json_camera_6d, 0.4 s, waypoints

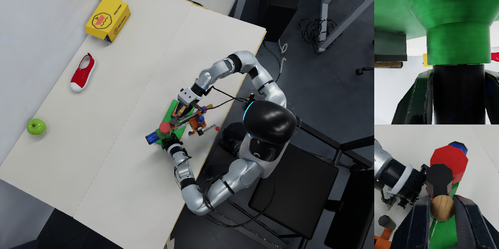R -28 -41 949, -58 73 37, -74 -66 14, 17. L -91 43 1117, -40 -63 66, -89 44 -13, 34. Camera 1159, 0 -24 -97
{"right": {"position": [-0.028, -0.041, 0.949], "rotation": [-0.343, 0.190, -0.920, -0.740, -0.658, 0.139], "gripper": 0.017}, "left": {"position": [-0.091, 0.043, 1.117], "rotation": [0.209, 0.642, 0.738, -0.891, 0.436, -0.126], "gripper": 0.034}}

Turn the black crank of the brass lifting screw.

{"right": {"position": [-0.019, -0.016, 0.942], "rotation": [-0.338, 0.188, -0.922, -0.757, -0.637, 0.148], "gripper": 0.000}, "left": {"position": [-0.089, 0.042, 1.117], "rotation": [0.202, 0.644, 0.738, -0.896, 0.425, -0.125], "gripper": 0.000}}
